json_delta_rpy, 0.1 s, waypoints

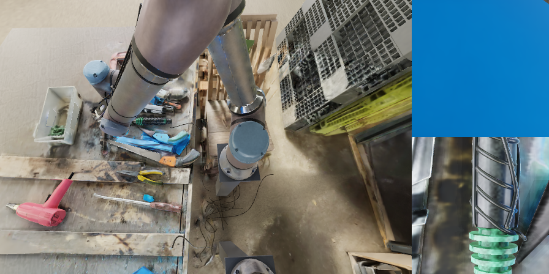R 463 -429 28, 0 0 -100, 2 100 0, 39. L 366 592 467, 84 3 -54, -3 100 1, 87. Camera 143 4 760, -2 -42 -91, -100 4 1

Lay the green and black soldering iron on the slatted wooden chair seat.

{"right": {"position": {"x": 0.0, "y": 0.0, "z": -8.2}, "rotation": {"roll": -0.1, "pitch": 0.6, "yaw": -0.7}, "grip": 0.39}}
